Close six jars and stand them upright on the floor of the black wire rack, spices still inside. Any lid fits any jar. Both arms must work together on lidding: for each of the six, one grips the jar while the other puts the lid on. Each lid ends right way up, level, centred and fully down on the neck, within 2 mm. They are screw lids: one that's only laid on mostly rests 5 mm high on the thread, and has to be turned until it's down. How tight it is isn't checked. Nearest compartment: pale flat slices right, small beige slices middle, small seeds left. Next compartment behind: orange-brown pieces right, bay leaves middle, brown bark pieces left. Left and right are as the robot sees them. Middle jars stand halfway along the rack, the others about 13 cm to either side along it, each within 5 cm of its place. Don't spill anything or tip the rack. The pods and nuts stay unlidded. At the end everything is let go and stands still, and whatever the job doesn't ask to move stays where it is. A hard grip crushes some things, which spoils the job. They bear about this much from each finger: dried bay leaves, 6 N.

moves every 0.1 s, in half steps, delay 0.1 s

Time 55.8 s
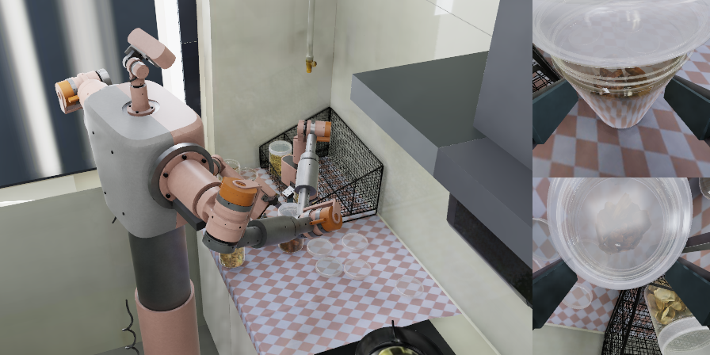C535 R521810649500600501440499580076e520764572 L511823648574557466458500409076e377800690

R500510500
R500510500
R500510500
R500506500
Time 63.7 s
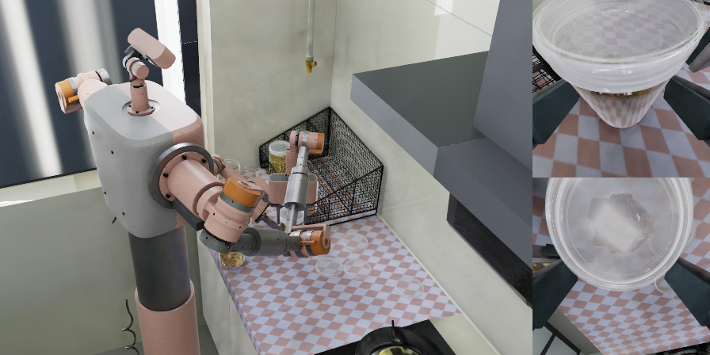C535 R515814639501600499600499497076e512775566 L511823649574558466459500409076e377800690

hold
hold
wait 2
R500498493
R499496487
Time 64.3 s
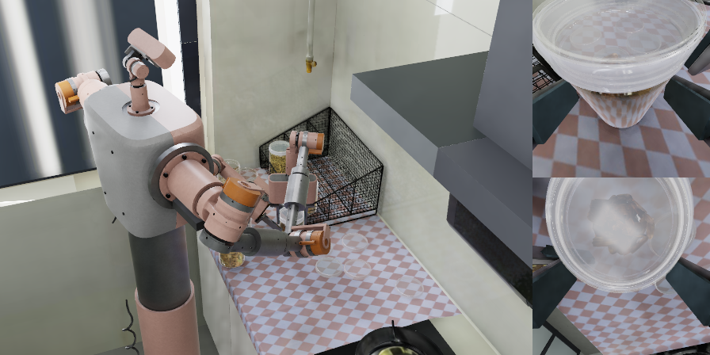C535 R515814639501600499600499497078e512775566 L511823648574558466458501409076e377800690

R499484487 L500502500500500500514
R502470490
R511470484500488500500e535486492 L493496507503498507500
R523476482500476500500e545484485 L486492512505498513500
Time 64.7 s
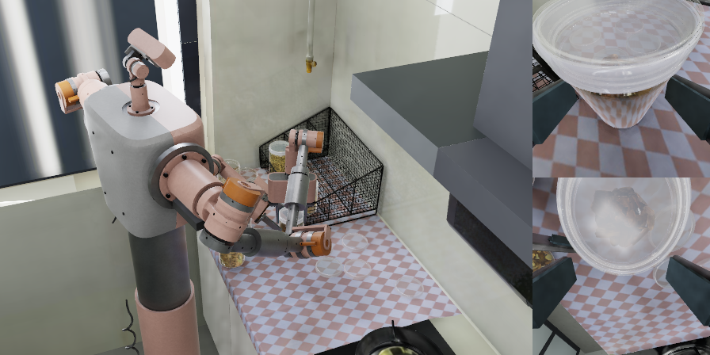C535 R515811636500600499600500499078e514775564 L511823648574558466458500409078e379799690

R556510469500446497500 L489472509516500536500
R579540460501420498500 L490456508526502557500
R592554452498416499500 L506446499523504543500
R592554452498414499500 L515460496517502531500
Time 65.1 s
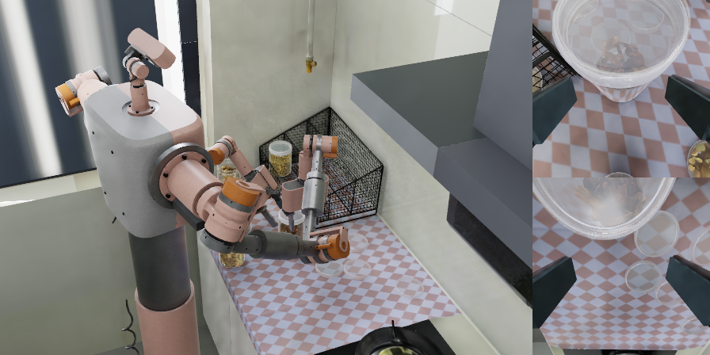C535 R527814630501600500588499547078e526773555 L508818650553581475459499409078e396795691

R592554452498414499500 L515480493509502516500
R593554451498414499500 L517490493
R585548455498424499500e528500446 L508500496e510490517
R575544460500434500500e517504458 Le505490521
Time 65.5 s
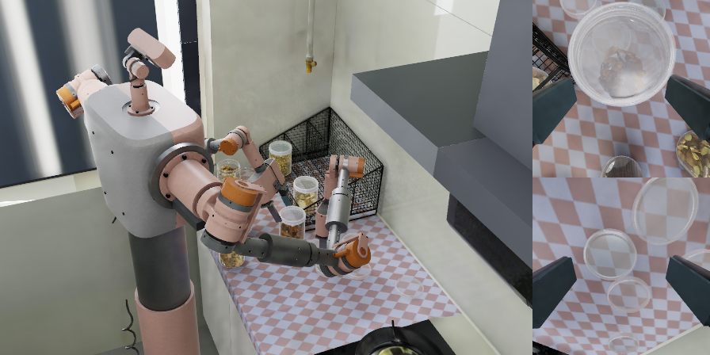C535 R546825621501600500538499592078e537771542 L510814649545587479458500409078e410789690

R548530473500458500500 L500500503500500500494
R530518482498478499500 L499500502500500500494
R513510492500488500500 L499502502500500500489
R505502496 L500502500500500500494
